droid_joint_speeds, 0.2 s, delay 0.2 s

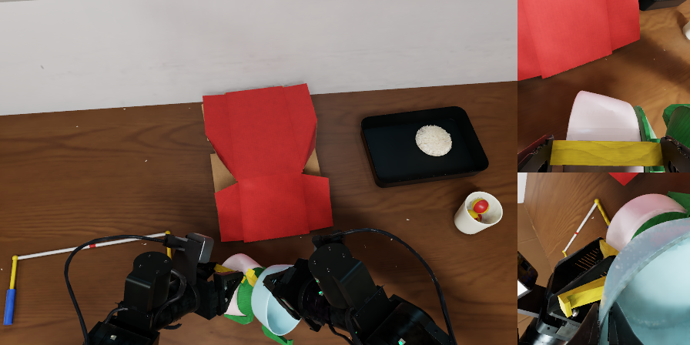R joints 39 60 50 -31 -14 82, 227 -23 217, 43 63 -65, -41 -50 -76, 6. L joints -25 65 31 -5 27 -18, 268 55 146, 47 -68 -56, -47 -73 50, 61. Camera 69 3 896, 47 -3 -88, -8 -100 -1

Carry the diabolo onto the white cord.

[0.00, -0.01, -0.01, -0.01, -0.01, 0.00, 1.00, 0.00, 0.01, 0.03, -0.04, 0.02, 0.02, 0.47]
